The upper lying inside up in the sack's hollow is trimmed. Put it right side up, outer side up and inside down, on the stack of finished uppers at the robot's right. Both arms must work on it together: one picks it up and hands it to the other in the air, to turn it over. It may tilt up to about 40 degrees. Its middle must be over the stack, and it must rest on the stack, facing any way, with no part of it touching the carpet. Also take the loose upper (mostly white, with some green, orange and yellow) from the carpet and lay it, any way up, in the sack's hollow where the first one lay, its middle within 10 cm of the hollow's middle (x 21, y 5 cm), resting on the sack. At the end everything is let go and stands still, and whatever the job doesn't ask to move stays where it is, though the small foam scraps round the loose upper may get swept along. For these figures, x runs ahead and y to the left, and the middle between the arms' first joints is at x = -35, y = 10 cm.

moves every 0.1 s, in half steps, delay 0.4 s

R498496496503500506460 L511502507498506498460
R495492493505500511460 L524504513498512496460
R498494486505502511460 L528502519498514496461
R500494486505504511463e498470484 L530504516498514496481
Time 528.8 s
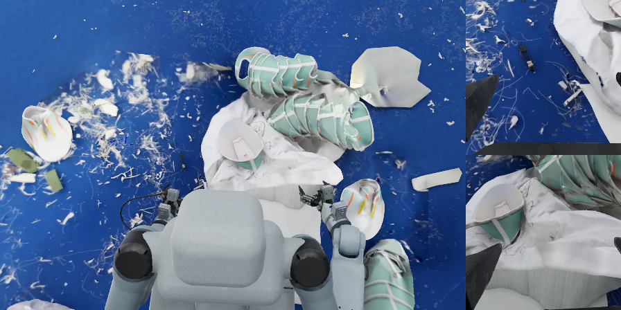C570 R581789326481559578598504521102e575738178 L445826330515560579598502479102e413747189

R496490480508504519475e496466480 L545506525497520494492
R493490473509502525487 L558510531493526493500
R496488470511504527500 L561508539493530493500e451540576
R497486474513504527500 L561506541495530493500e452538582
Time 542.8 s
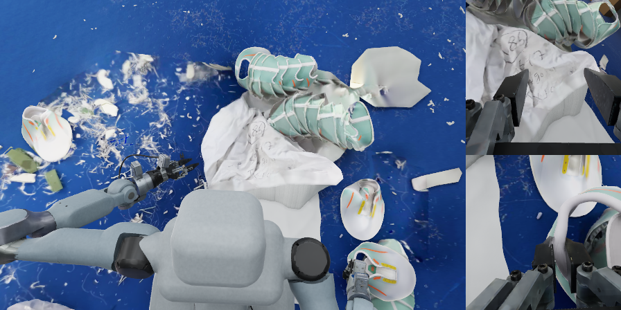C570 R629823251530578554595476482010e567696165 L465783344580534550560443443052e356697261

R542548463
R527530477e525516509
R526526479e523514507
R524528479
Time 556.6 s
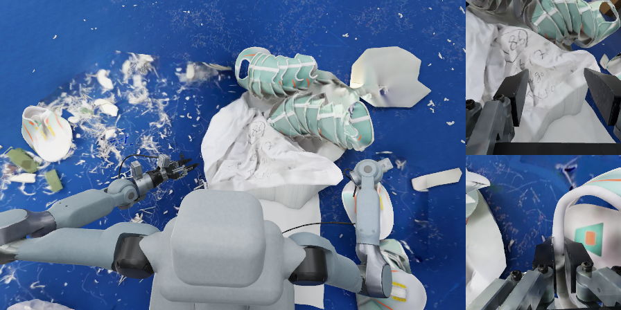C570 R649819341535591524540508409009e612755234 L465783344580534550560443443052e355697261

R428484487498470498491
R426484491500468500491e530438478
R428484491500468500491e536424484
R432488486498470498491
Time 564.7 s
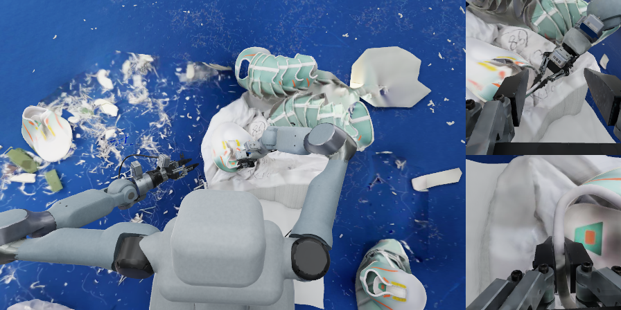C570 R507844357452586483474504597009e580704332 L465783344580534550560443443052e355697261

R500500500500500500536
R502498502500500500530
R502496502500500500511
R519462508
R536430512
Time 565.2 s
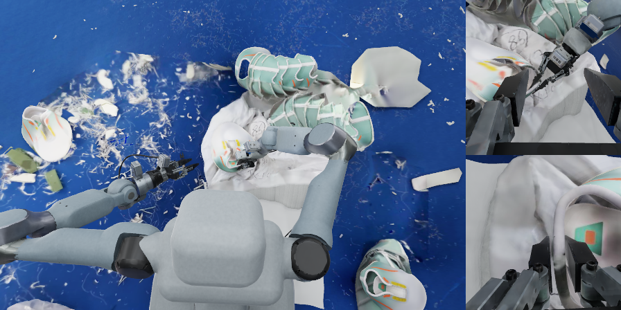C570 R507844357452586484475504597024e580704332 L465783344580534550560443443052e355697261

R537404520
R528396513
R517396510
R517400510
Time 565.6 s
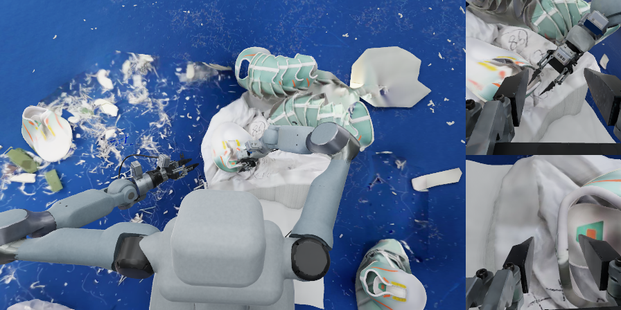C570 R509839357452586483474505597044e582700331 L465783344580534550560443443052e355697261

R509440505
R502480504
R500500496
hold
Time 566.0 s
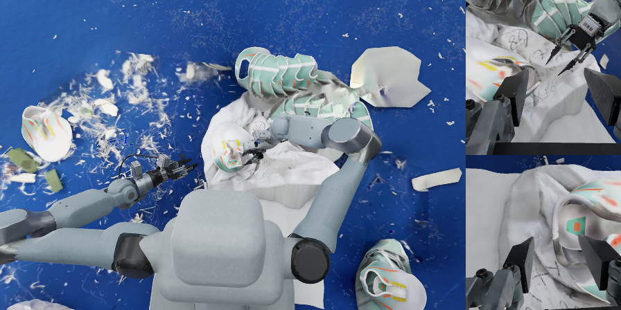C570 R515819359453586483475505597044e589686327 L465783344580534550560443443052e355697261

hold
hold
hold
hold
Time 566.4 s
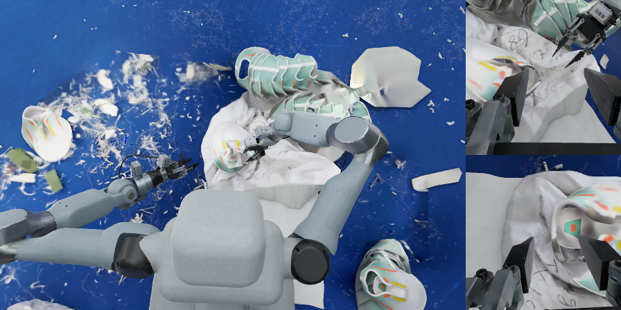C570 R516814360452586484474504597044e591682325 L465783344580534550560443443052e355697261

hold
hold
hold
hold
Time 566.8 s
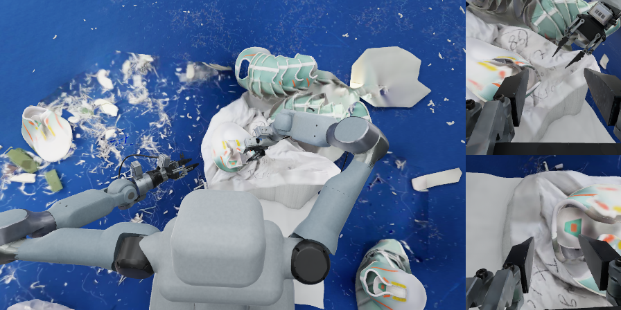C570 R516814360452586484474504597044e591682325 L465783344580534550560443443052e355697261

hold
hold
hold
hold
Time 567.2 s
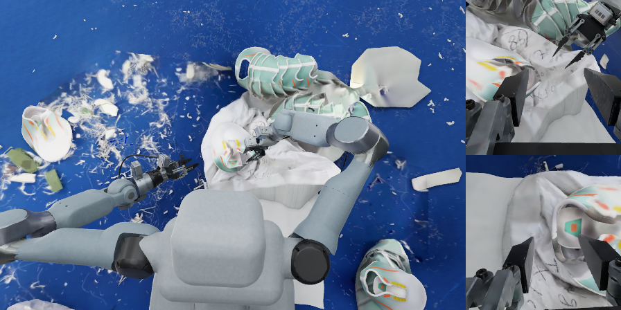C570 R516814360452586484474504597044e591682325 L465783344580534550560443443052e355697261

done
